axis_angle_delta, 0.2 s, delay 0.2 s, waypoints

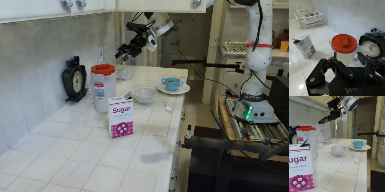R 701 116 253, 55 69 -46, 79 -62 1, 67. Camera 393 1181 523, 15 -90 -40, -99 -17 1

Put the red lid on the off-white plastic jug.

position: -4.3 -1.1 1.5; rotation: 0.38 0.03 0.93 2.0; gripper: 8.8
